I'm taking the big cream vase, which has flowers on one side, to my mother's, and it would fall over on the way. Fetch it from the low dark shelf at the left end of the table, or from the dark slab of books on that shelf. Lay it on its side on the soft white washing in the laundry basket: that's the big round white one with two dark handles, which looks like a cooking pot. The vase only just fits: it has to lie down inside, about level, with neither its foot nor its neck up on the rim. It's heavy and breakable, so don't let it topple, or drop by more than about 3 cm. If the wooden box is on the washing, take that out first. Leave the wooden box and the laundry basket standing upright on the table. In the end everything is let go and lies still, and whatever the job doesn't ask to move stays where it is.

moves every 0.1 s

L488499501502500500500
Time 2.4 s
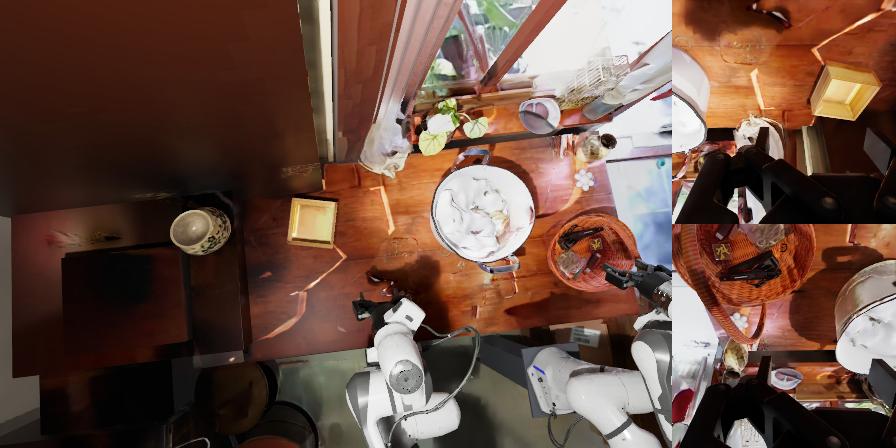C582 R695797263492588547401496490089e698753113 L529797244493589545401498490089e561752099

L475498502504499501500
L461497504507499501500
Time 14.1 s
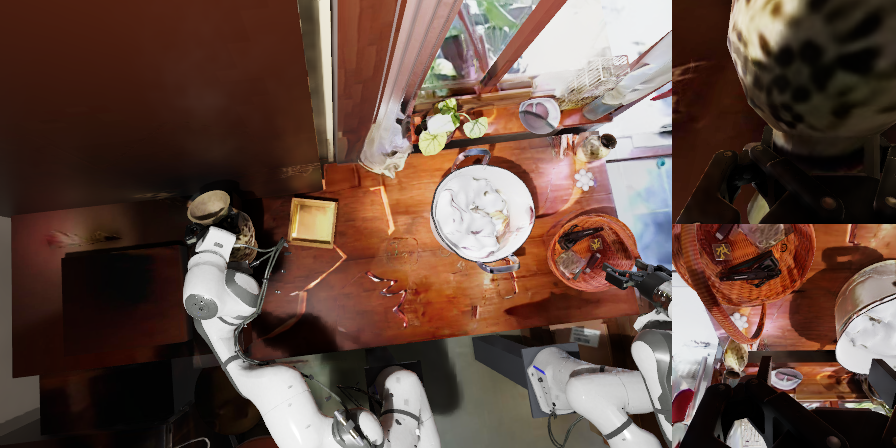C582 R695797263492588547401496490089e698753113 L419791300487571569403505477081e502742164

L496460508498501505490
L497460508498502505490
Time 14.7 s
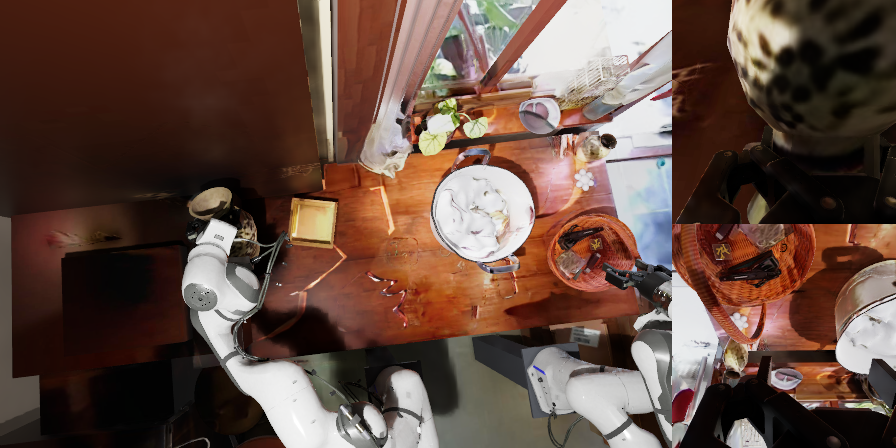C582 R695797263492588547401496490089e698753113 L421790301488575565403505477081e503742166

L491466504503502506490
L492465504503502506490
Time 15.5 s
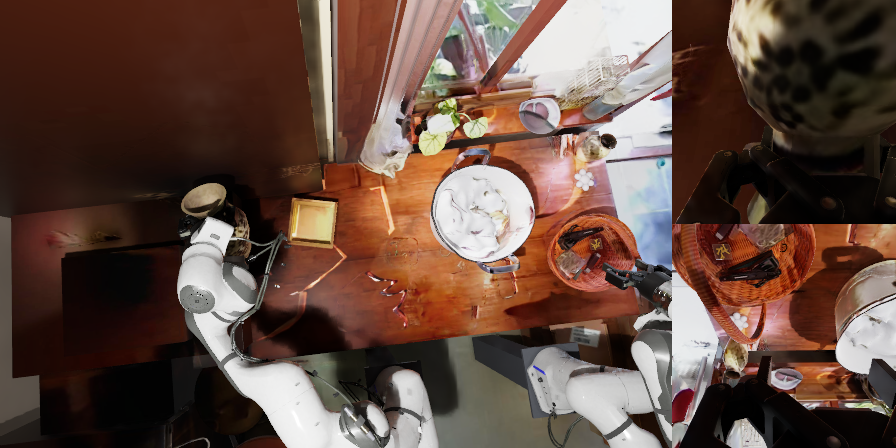C582 R695797263492588547401496490089e698753113 L419780302484573567403499478081e504741167

L501503500
L501503501
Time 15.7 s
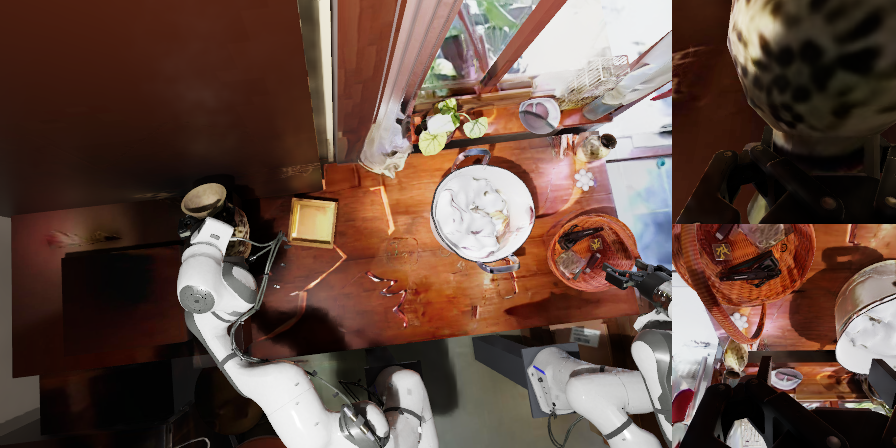C582 R695797263492588547401496490089e698753113 L418781302484573567402500478081e504741167

L501502501
hold
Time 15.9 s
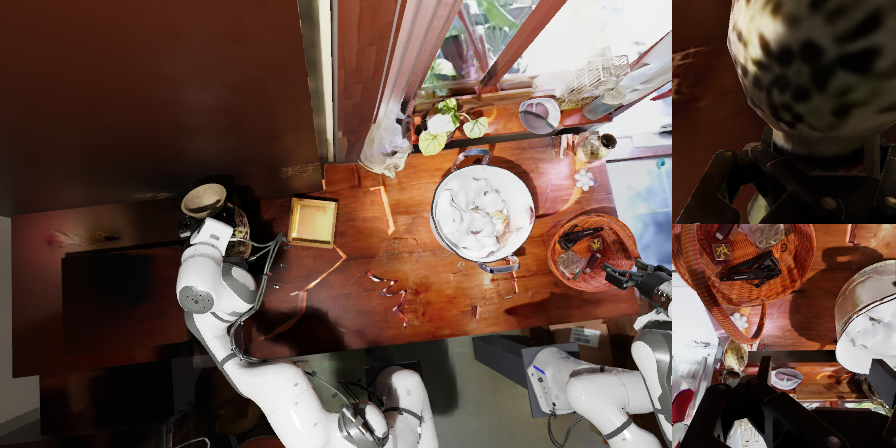C582 R695797263492588547401496490089e698753113 L418781302485572567402500478081e504742167

hold
hold
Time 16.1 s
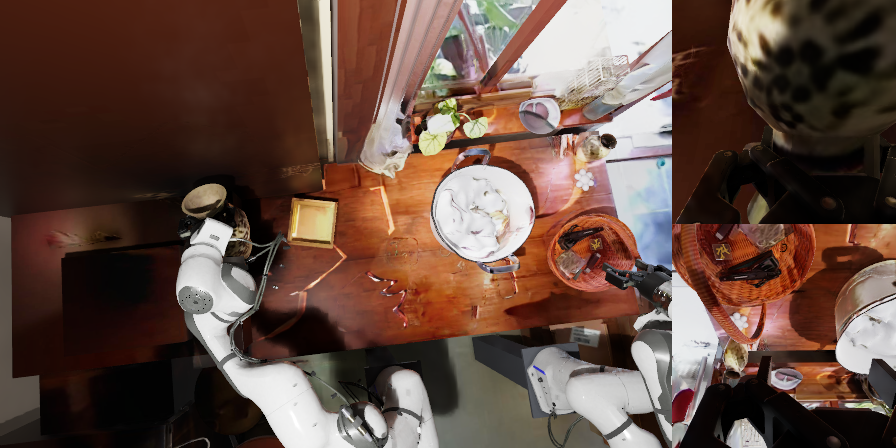C582 R695797263492588547401496490089e698753113 L419781302486572568402501478081e503742167

hold
hold
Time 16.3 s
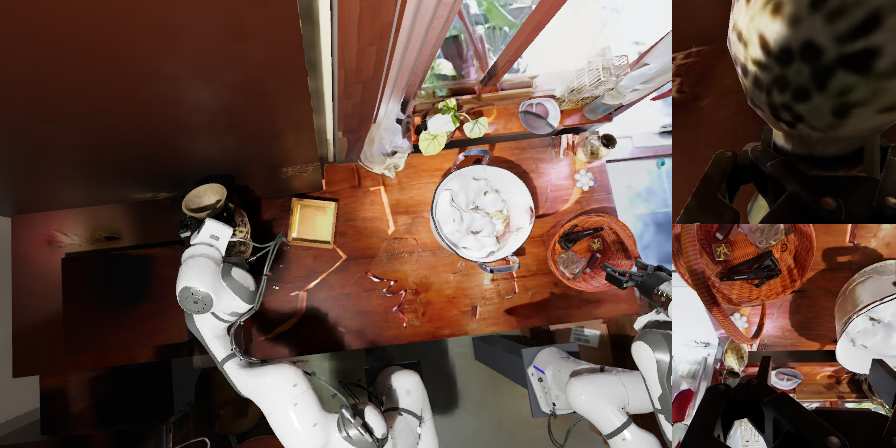C582 R695797263492588547401496490089e698753113 L419781302486572568402501478081e503742167

hold
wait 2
L506500500500499500490
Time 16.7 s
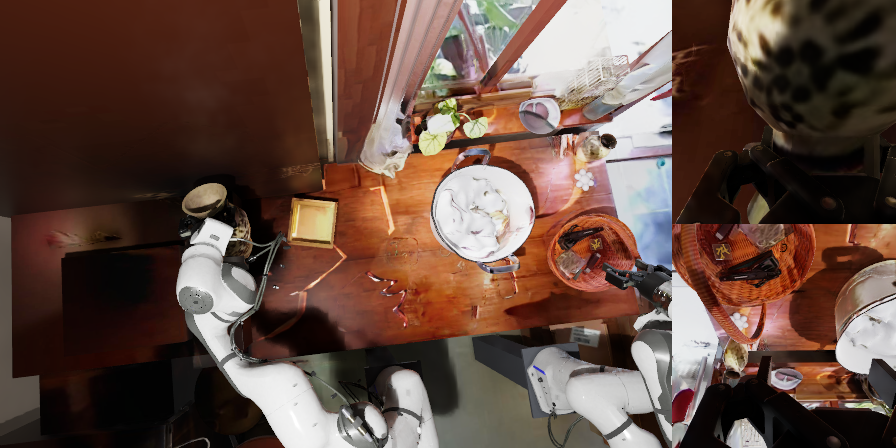C582 R695797263492588547401496490089e698753113 L419781302486572568402501478081e504742167

L512501500499498498490
L526502500499496496490
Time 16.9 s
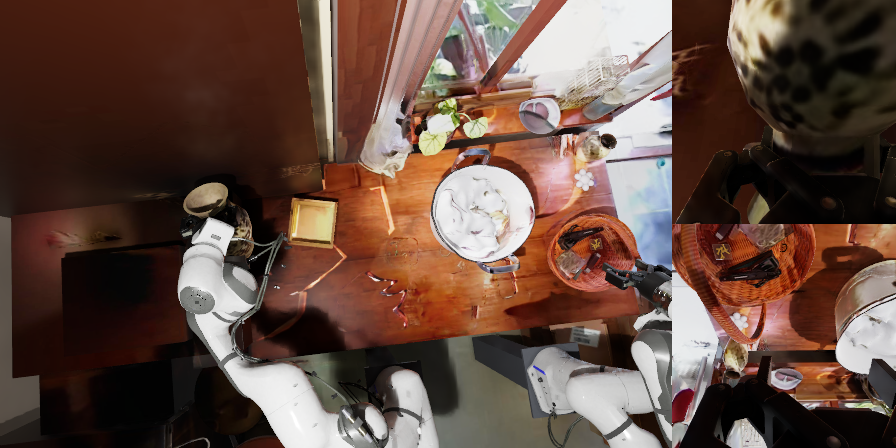C582 R695797263492588547401496490089e698753113 L421781303487572569402502479081e504741166

L536502499498494494490
L545503498497492492490
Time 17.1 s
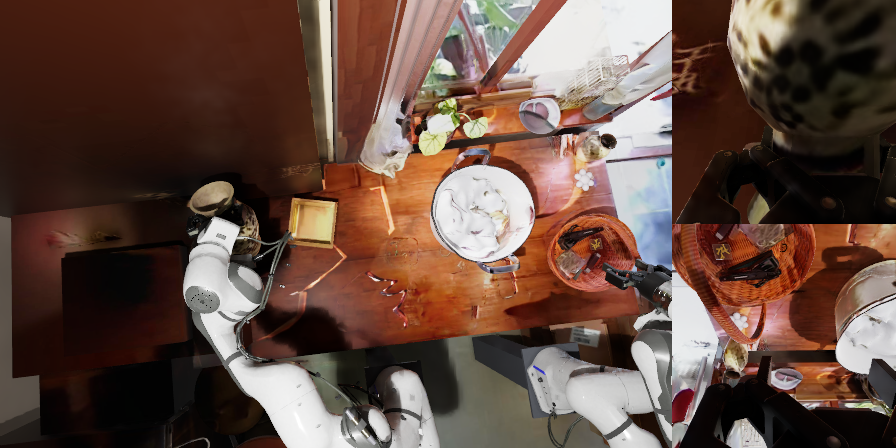C582 R695797263492588547401496490089e698753113 L426781304489571569403506478081e506740165

L550504496496490491490
L548506495495489491490
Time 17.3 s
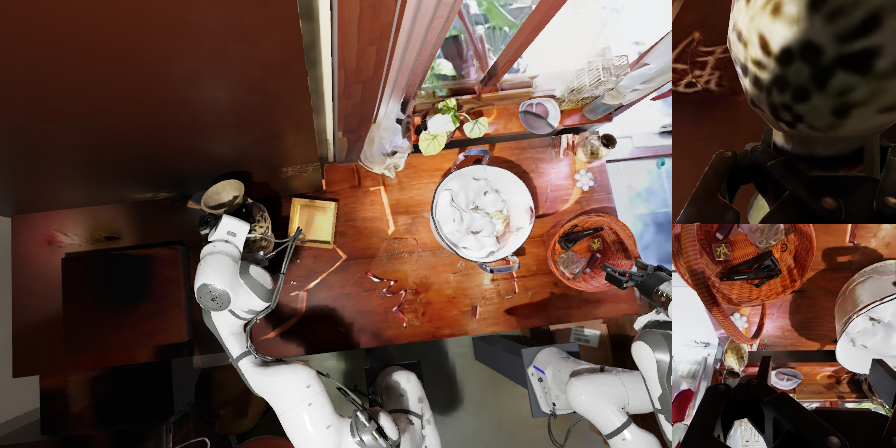C582 R695797263492588547401496490089e698753113 L434781305491572569404511476081e510737165

L547507494495489491490
L545509493495488491490
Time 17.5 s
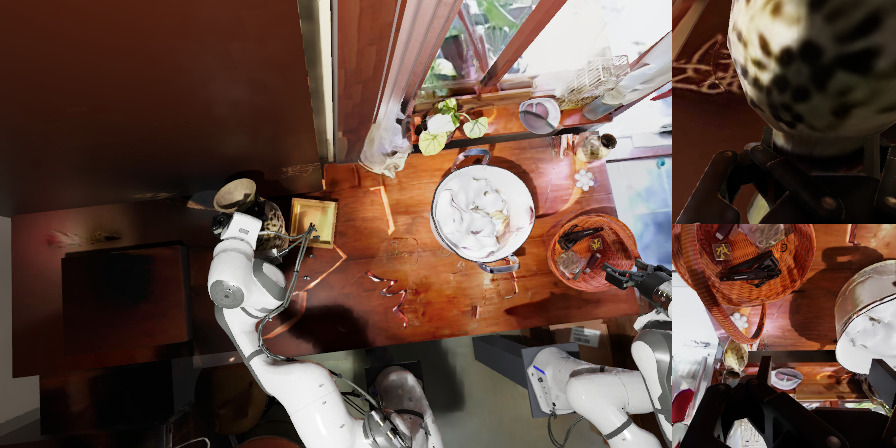C582 R695797263492588547401496490089e698753113 L440781305492573568405514474081e514735164

L544509493496488491490
L529508493496490493490
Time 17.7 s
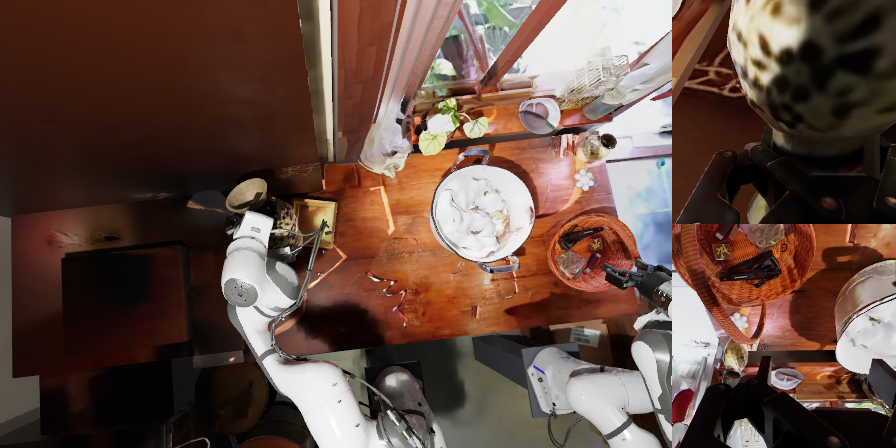C582 R695797263492588547401496490089e698753113 L450782305493574566407519470081e521731164

L529509493496490493490
L530508494497489492490
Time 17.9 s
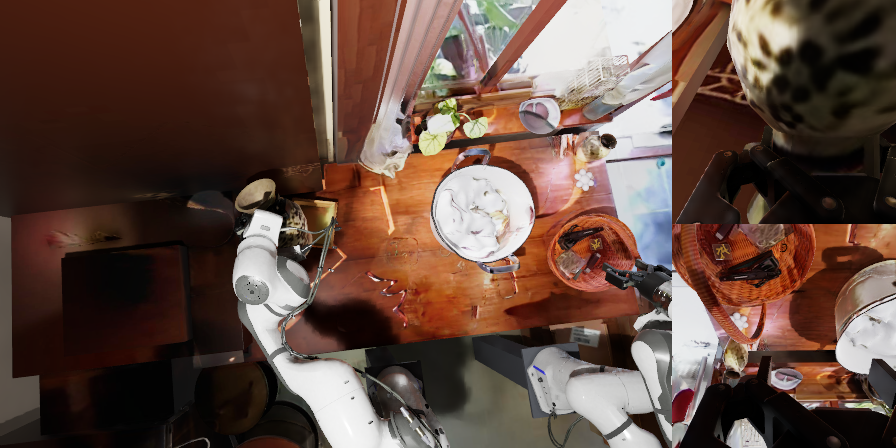C582 R695797263492588547401496490089e698753113 L455783304493576565408520467081e525730164

L536507495497489490490
L527505496498490492490
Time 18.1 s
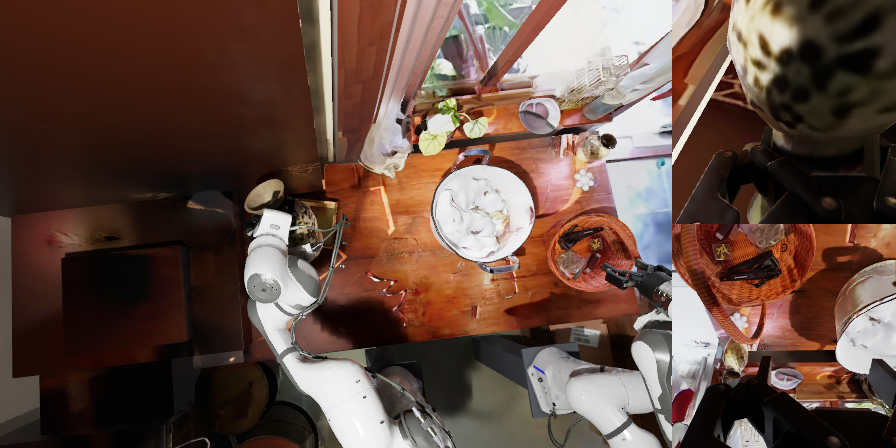C582 R695797263492588547401496490089e698753113 L461784304493577563410523463081e529728164

L529504498499491491490
L532502497500491490490
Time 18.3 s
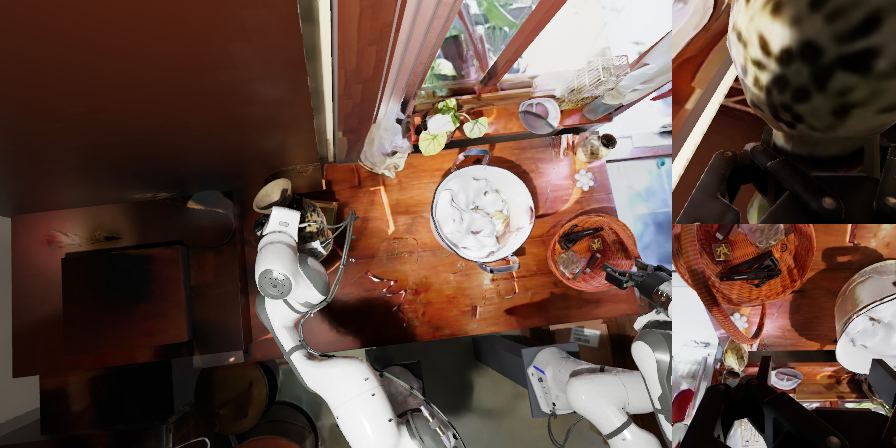C582 R695797263492588547401496490089e698753113 L466786305493578562412525460081e532728164

L538501496500490488490
L529499495500492490490
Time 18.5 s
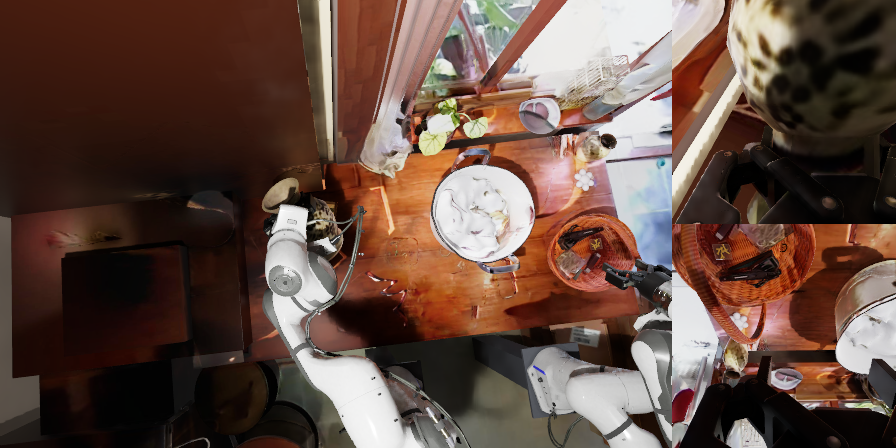C582 R695797263492588547401496490089e698753113 L472787306494579561415528456081e533727164

L532497494501493490490
L535496493501492489490
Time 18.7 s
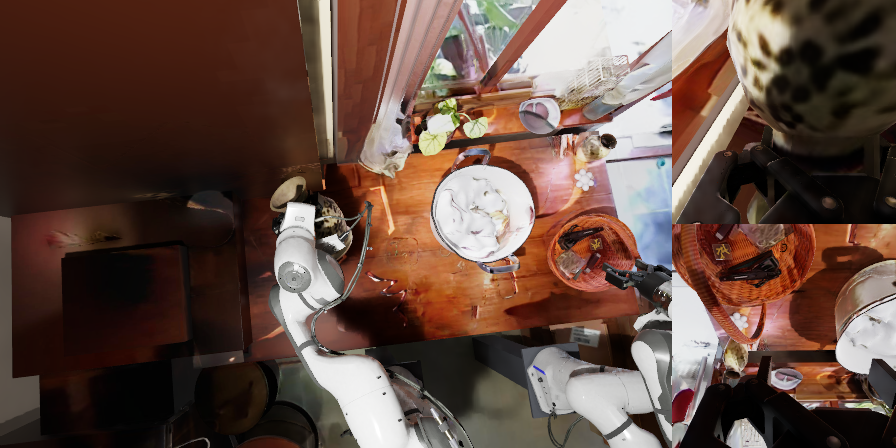C582 R695797263492588547401496490089e698753113 L477788306495580560417530453081e534727163

L542496491502492487490
L534495491502493489490
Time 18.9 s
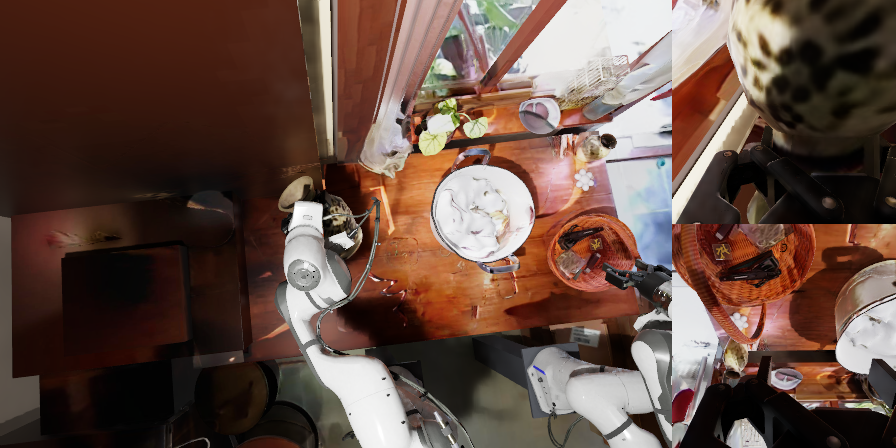C582 R695797263492588547401496490089e698753113 L483789307496580559420533450081e535727162

L536495491502493489490
L538495490501492488490
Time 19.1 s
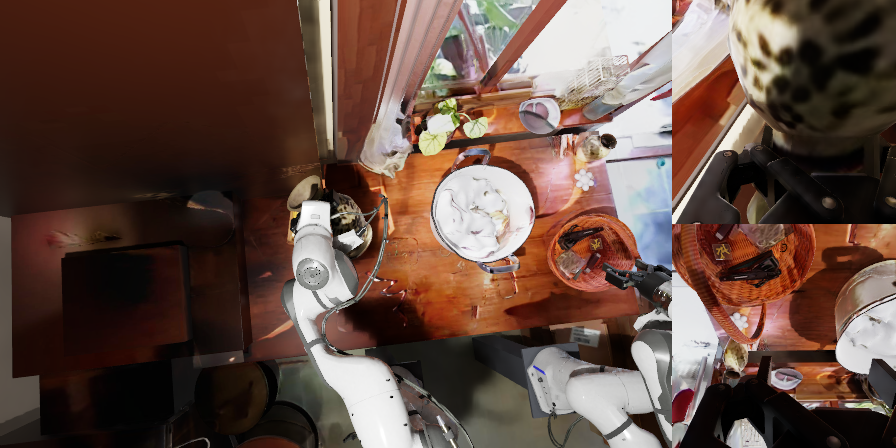C582 R695797263492588547401496490089e698753113 L488790307497581559422536448081e535727161

L543496489501492487490
L534495489501493489490
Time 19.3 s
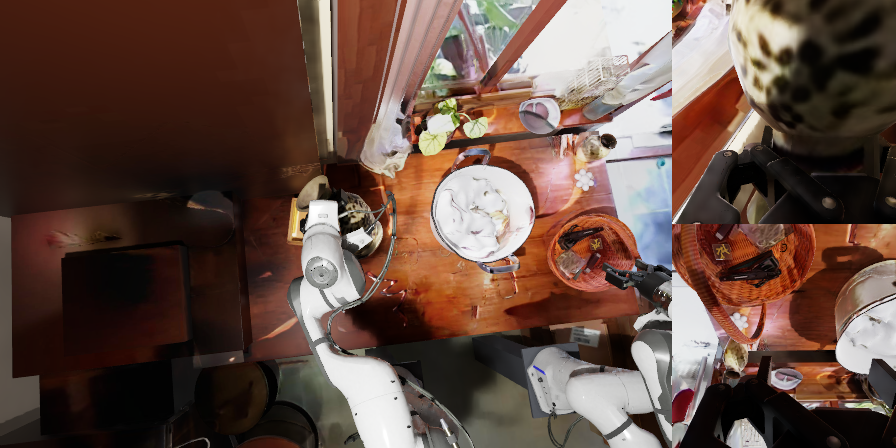C582 R695797263492588547401496490089e698753113 L493790307499581559425538446081e536726160

L536495489502493489490
L537495489501492488490
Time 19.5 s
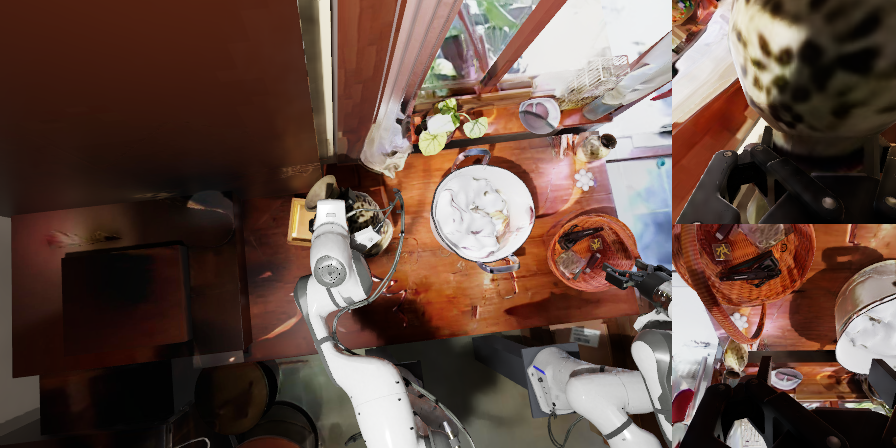C582 R695797263492588547401496490089e698753113 L500791308501581558428541444081e536726159

L543496489501491487490
L534495489501492489490
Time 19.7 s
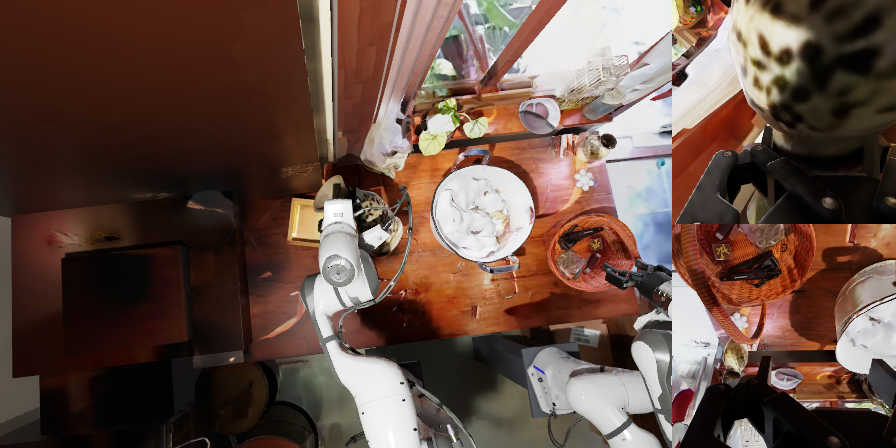C582 R695797263492588547401496490089e698753113 L506792308503581558431544442081e537726158

L536495489501492489490
L537495488501491488490
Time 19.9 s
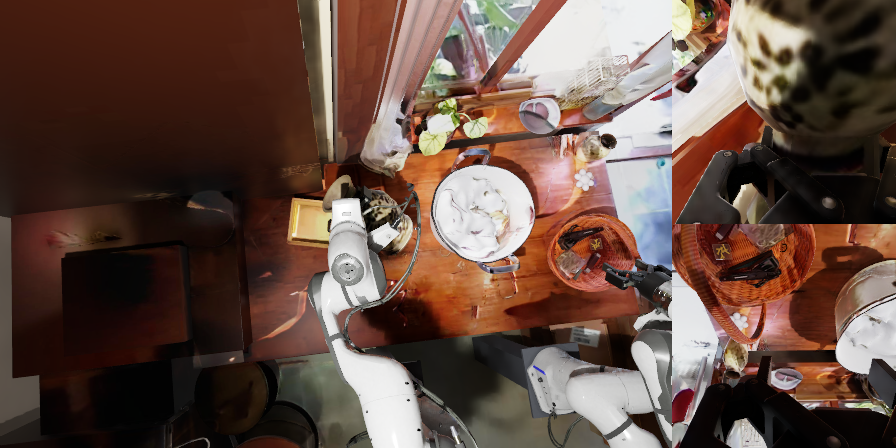C582 R695797263492588547401496490089e698753113 L512793308504581558435546440081e538726157

L541496488501490487490
L532494488501492489490
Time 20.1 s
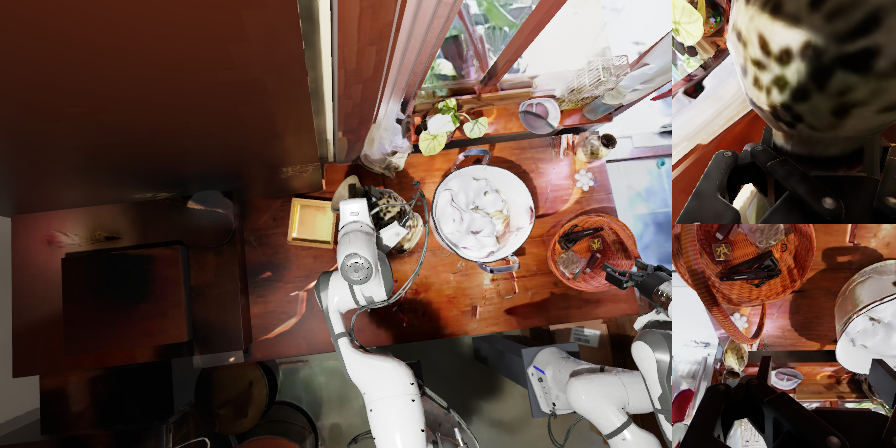C582 R695797263492588547401496490089e698753113 L518794308506581558438548438081e538726157

L534494488501492489490
L536494488501491488490
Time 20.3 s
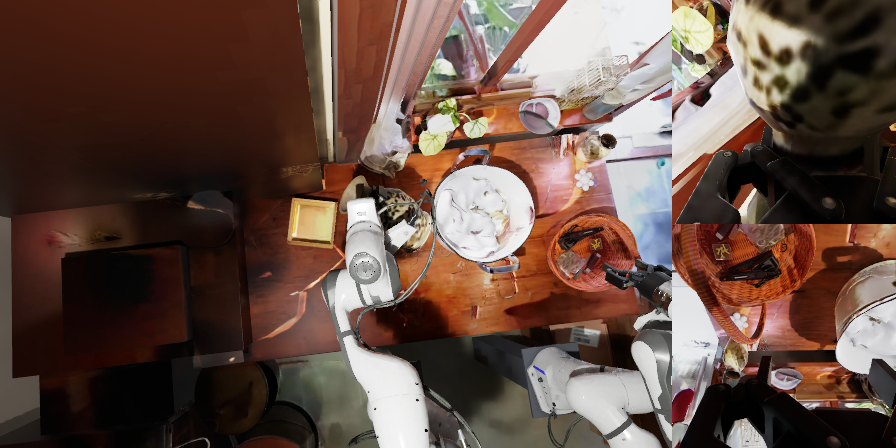C582 R695797263492588547401496490089e698753113 L523795308507582557441550436081e539726157

L541494489501490487490
L533493489501492489490
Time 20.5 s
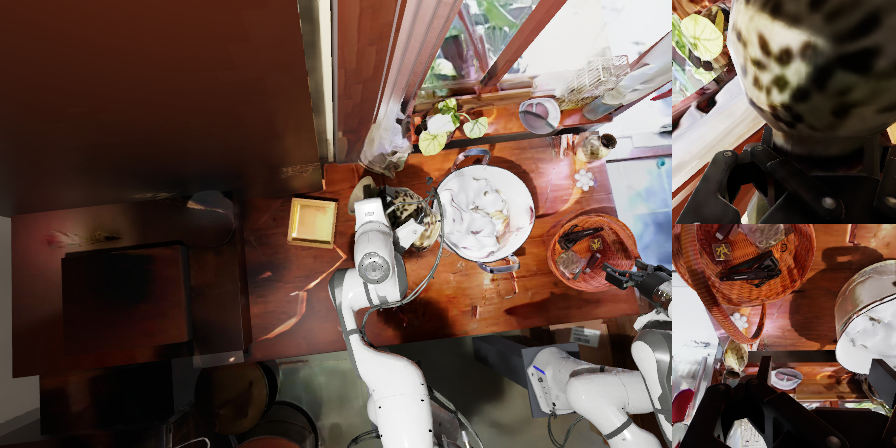C582 R695797263492588547401496490089e698753113 L529797309508582557445552434081e540726157

L535493489501491488490
L536494489501490487490
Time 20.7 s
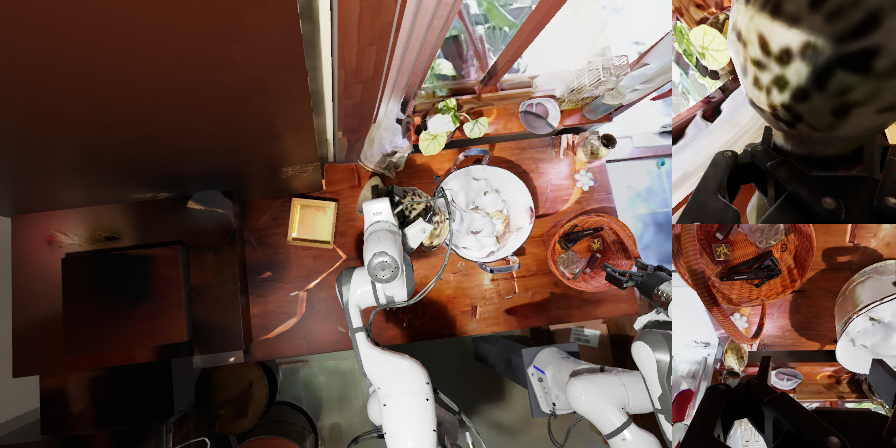C582 R695797263492588547401496490089e698753113 L535798309509582557448553433081e541726157

L540494490501489486490
L532492490501491487490
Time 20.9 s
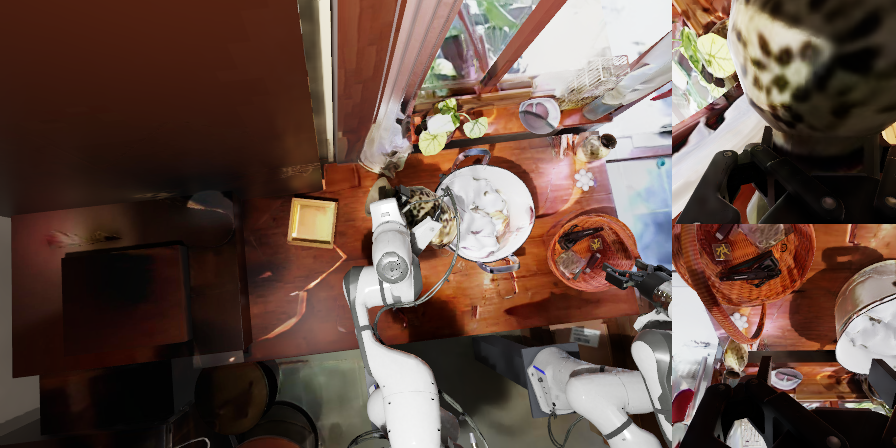C582 R695797263492588547401496490089e698753113 L541799308511581557453555431081e542725157

L534492491501491487490
L535492492501490486490
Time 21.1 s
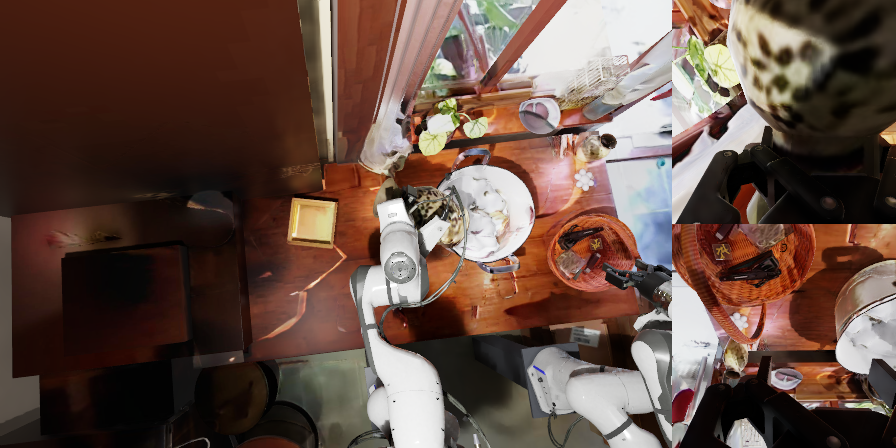C582 R695797263492588547401496490089e698753113 L545799308512581557455555430081e542725157

L540493493501489485490
L532492493501491487490
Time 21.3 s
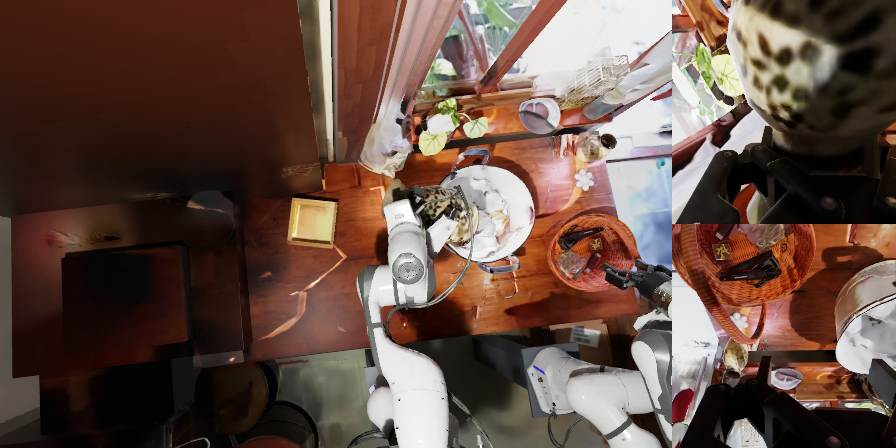C582 R695797263492588547401496490089e698753113 L553800308514581557461558428081e543725157

L534493494501491487490
L535494495501490486490
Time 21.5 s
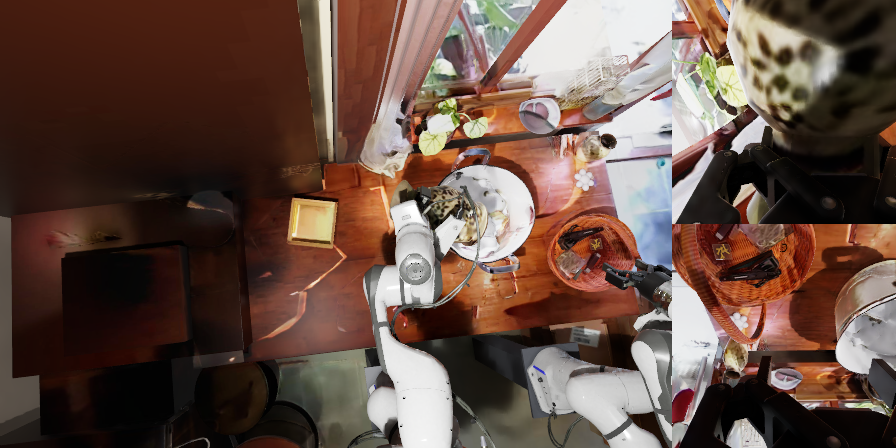C582 R695797263492588547401496490089e698753113 L558801308516581557464559427081e544725157

L541495497501489485490
L533493497501490487490
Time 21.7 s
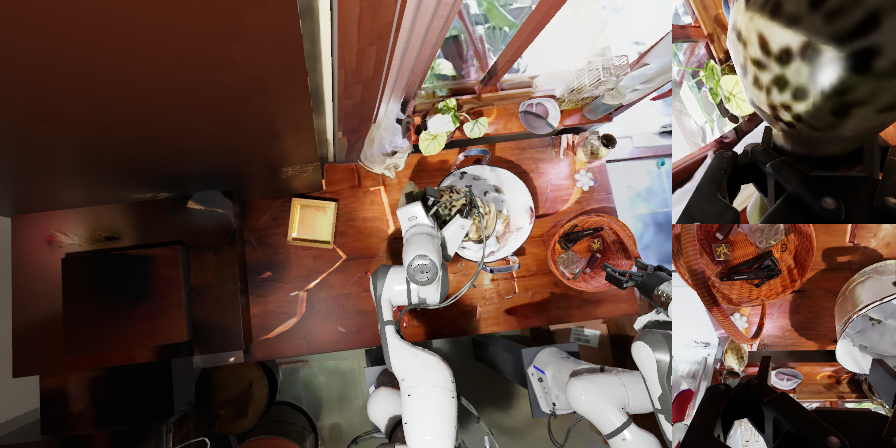C582 R695797263492588547401496490089e698753113 L564803308518580557469560426081e545725158

L535494498500490487490
L536494498500489486490
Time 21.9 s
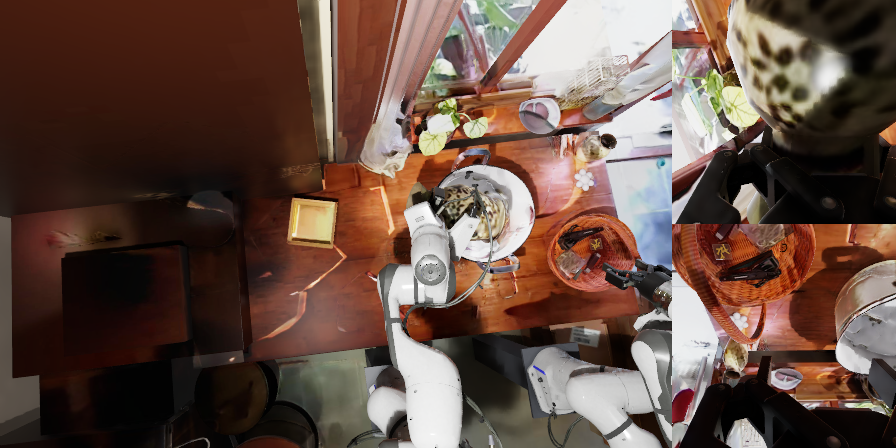C582 R695797263492588547401496490089e698753113 L568804308519580557472560425081e546725158

L540494499500489485490
L531492498501490487490
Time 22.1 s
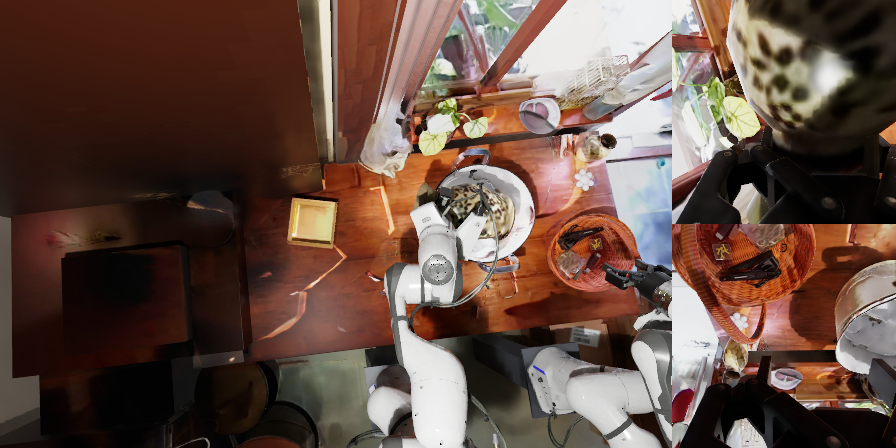C582 R695797263492588547401496490089e698753113 L576805308521579557479561424081e548725160

L532495499501490487490
L533498499501489486490
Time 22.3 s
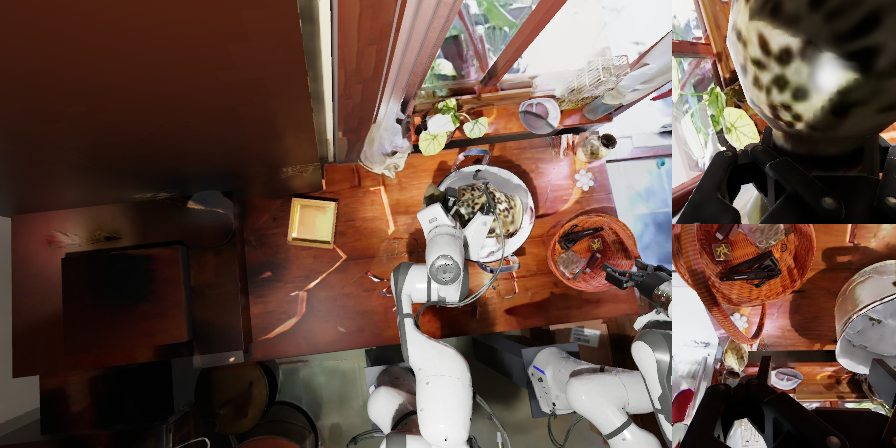C582 R695797263492588547401496490089e698753113 L581807308522579558483561423081e549725162

L537502499501488485490
L529498499501490487490
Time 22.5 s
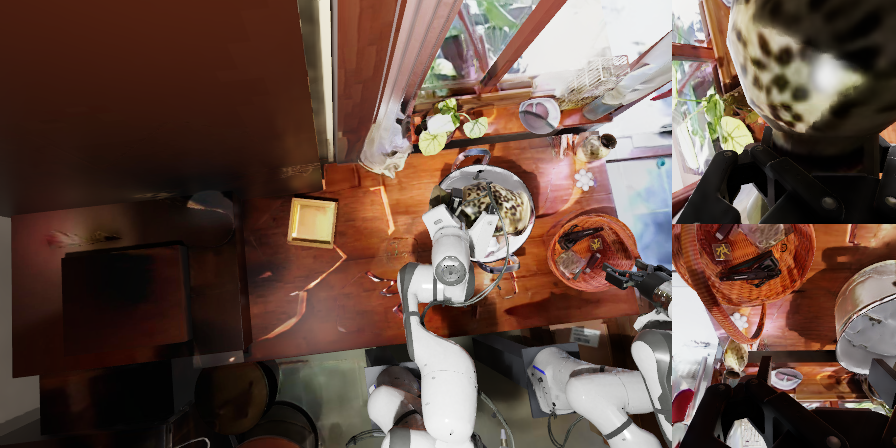C582 R695797263492588547401496490089e698753113 L587810308524578558488562422081e550725164

L528503499500489487490
L526505500500489486490
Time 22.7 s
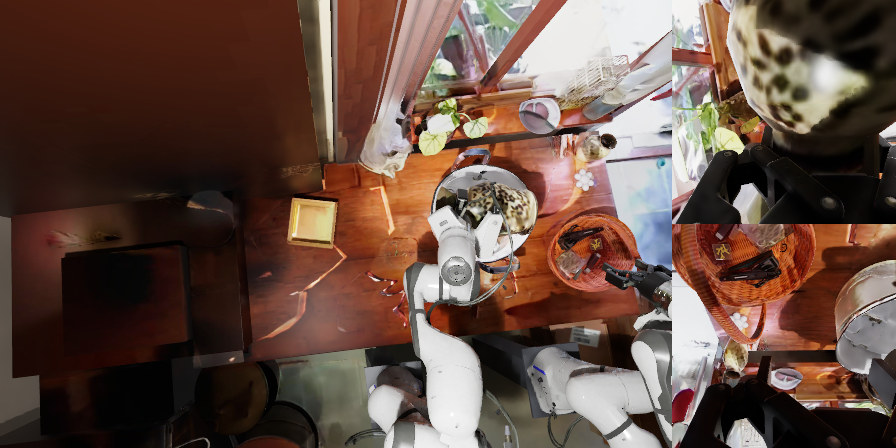C582 R695797263492588547401496490089e698753113 L591813308525577558493561421081e552725166

L524505501501489486490
L518500501501491488490
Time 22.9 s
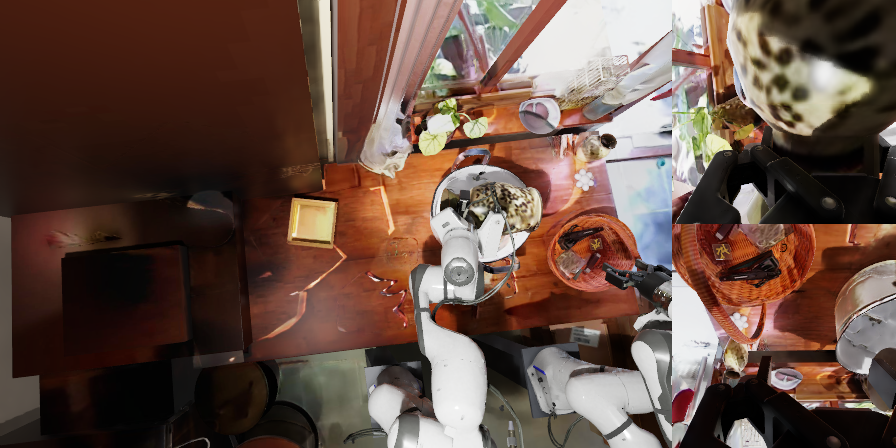C582 R695797263492588547401496490089e698753113 L596816308527577559499561421081e554725169

L513499501501492490490
L508497501502492491490
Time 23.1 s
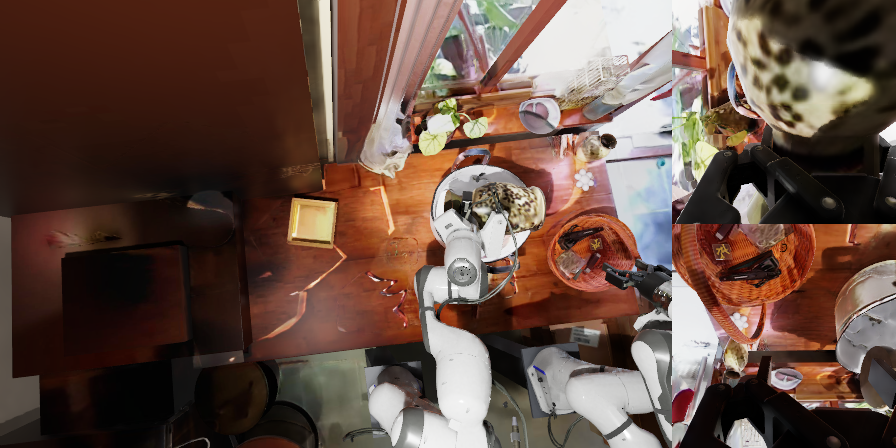C582 R695797263492588547401496490089e698753113 L598819307527576558502560420081e555726170

L505495502502493491490
L504493501502494492490
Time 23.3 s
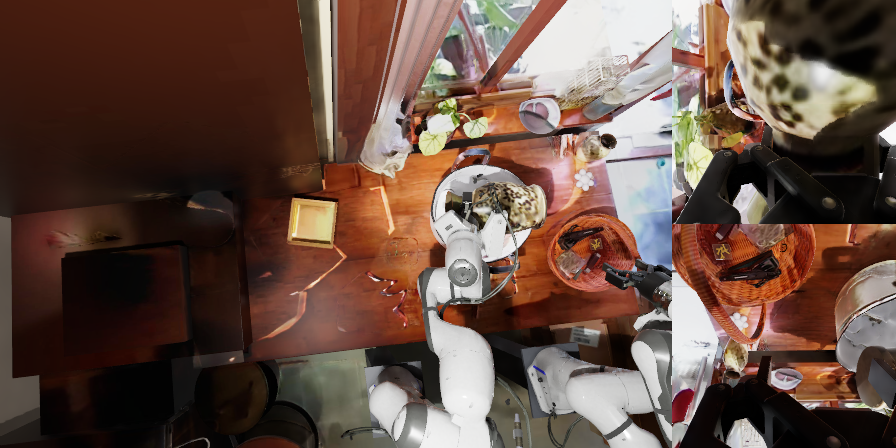C582 R695797263492588547401496490089e698753113 L600822308528576559506560420081e557726173

L503491501502495493490
L502486502502496494490
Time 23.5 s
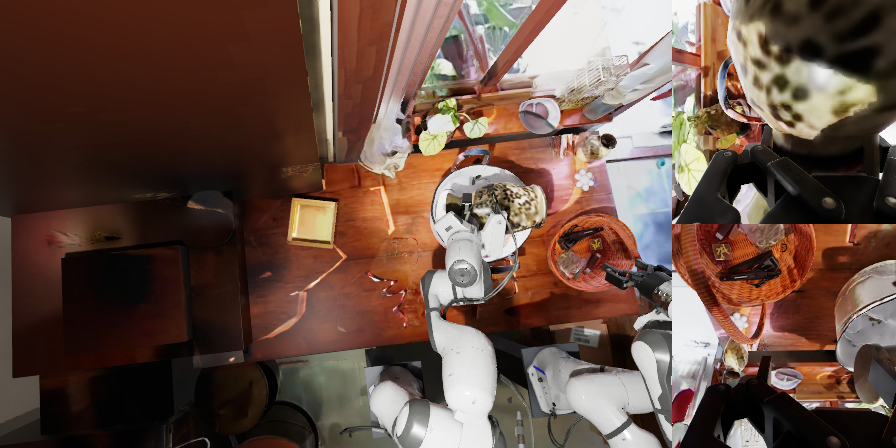C582 R695797263492588547401496490089e698753113 L601824307528576559508560420081e558726174

L501484503503496494490
L501483503503496494490
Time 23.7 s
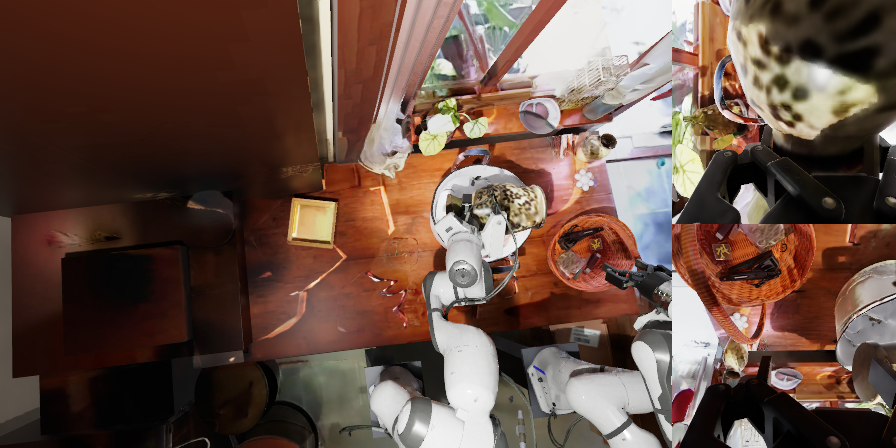C582 R695797263492588547401496490089e698753113 L601825307528576559508559420081e558726174

L501484504503496493490
L502484504502496493490
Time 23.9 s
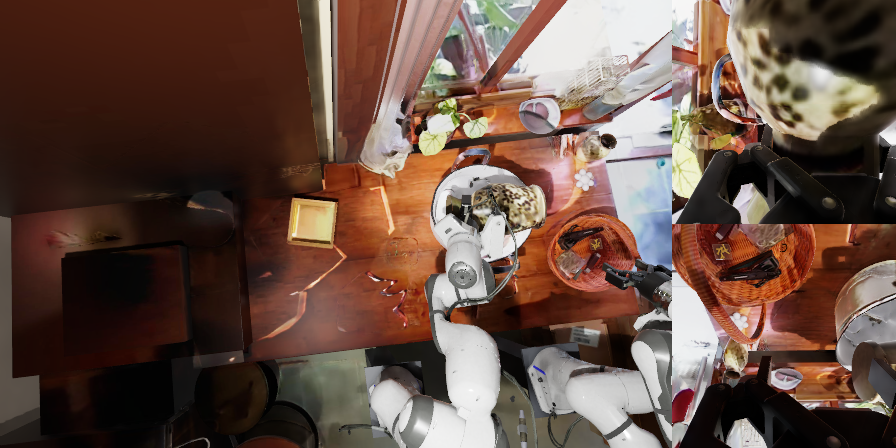C582 R695797263492588547401496490089e698753113 L602827307528575559510559420081e559727175

L502483505503496494490
L501480506503497495490
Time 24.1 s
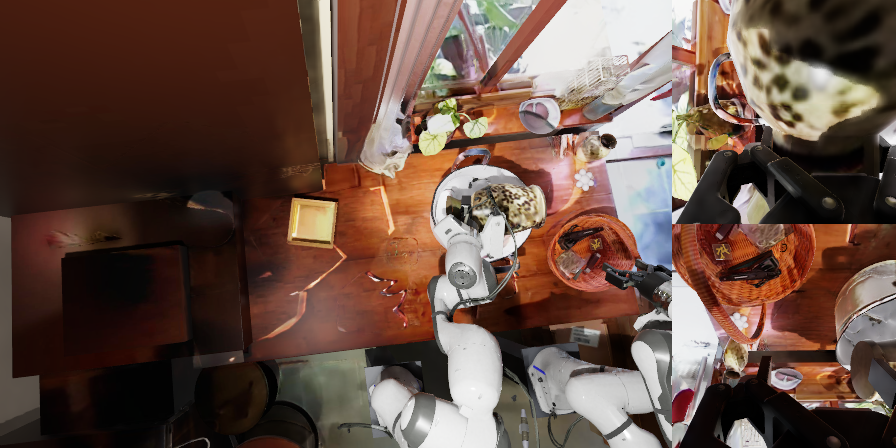C582 R695797263492588547401496490089e698753113 L602828306528575560511559420081e560727176

L500477506503497495490
L499475506503498495490
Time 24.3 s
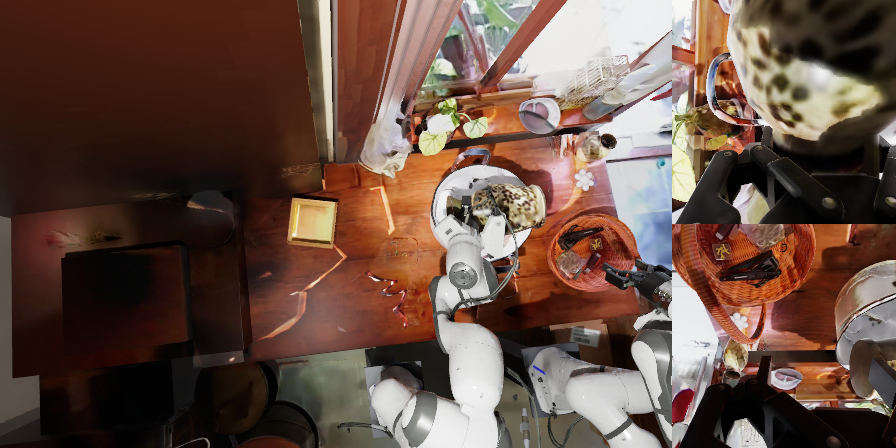C582 R695797263492588547401496490089e698753113 L602828307528575560511559420081e560727176

L499474506503498495490
L499474505503498495490
